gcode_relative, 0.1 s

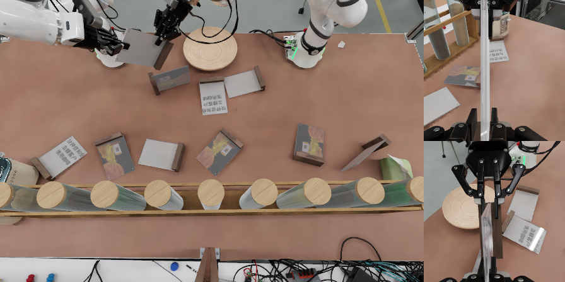R 288 -285 421, -40 58 -71, 82 58 2, 7. L 220 -192 374, 47 -65 -60, -81 -59 0, 20. Camera 874 19 1046, -35 0 -94, -1 100 0

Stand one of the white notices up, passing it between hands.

T1 G91 G1 X0.2 Y-12.6 Z0.5 A-1.0 B-0.3 C-0.9 S0.0
T2 G91 G1 X-3.4 Y4.8 Z3.9 A0.0 B-0.1 C-0.2 S49.3
